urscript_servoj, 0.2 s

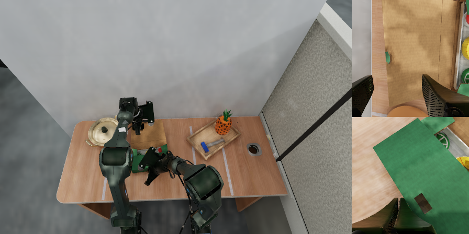R joints 32 94 -34 63 22 -85, 220 82 33, 14 52 -85, 89 -44 -12, 0. L joints -3 113 -94 -3 64 83, 438 127 126, 20 -6 -98, -98 -12 -19, 60. Camera -122 -37 1001, 56 -2 -83, -3 -100 0
servoj([0.5544, 1.6426, -0.5998, 1.0962, 0.3846, -1.4836]) # right
rq_move(255) # right
servoj([-0.0580, 1.9720, -1.6386, -0.0592, 1.1253, 1.4413]) # left
rq_move(101) # left

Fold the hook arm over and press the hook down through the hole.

servoj([0.5544, 1.6432, -0.5998, 1.0984, 0.3828, -1.4853]) # right
servoj([-0.0577, 1.9792, -1.6157, -0.0601, 1.0925, 1.4431]) # left
rq_move(102) # left
